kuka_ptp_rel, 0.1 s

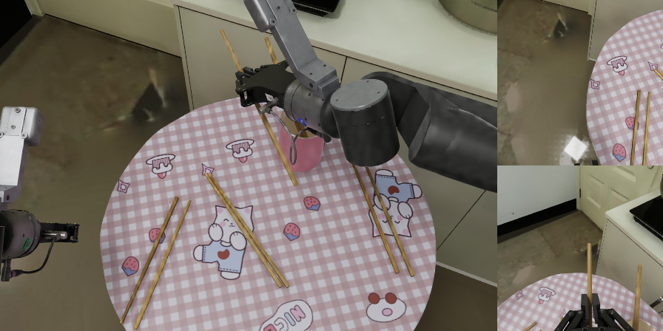R joints 74 38 -77 -97 96 29 -41, 610 -37 264, 79 32 -52, 38 -93 0, 5. L joints -88 65 101 -102 -116 47 31, 490 271 132, 40 -12 -91, -27 -96 0, 14. Camera 122 73 823, 51 -12 -85, -23 -97 0

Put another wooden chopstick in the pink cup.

R: PTP_REL {A1 -1.36, A2 1.42, A3 1.37, A4 1.33, A5 -4.18, A6 -2.65, A7 4.86}
R: GRIP(0.0)
L: GRIP(14.7)
